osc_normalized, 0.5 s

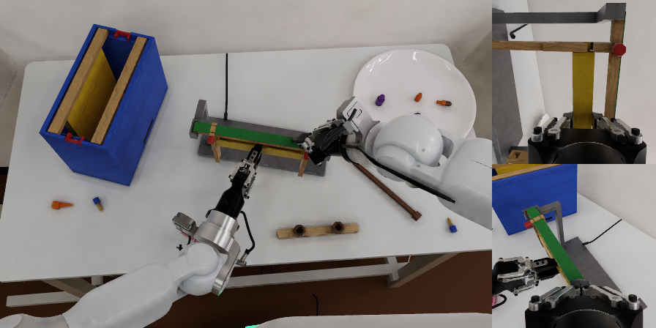R 536 -81 227, 43 48 -76, 74 -67 0, 0. L 550 -15 172, 89 -45 1, -1 1 100, 28. Camera 108 26 1081, 40 -1 -91, -2 -100 0

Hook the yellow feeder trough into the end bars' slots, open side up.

[-0.002, -0.002, -0.002, 0.000, 0.000, 0.000, 1.00, -0.005, 0.001, -0.007, 0.005, 0.000, 0.002, 0.05]
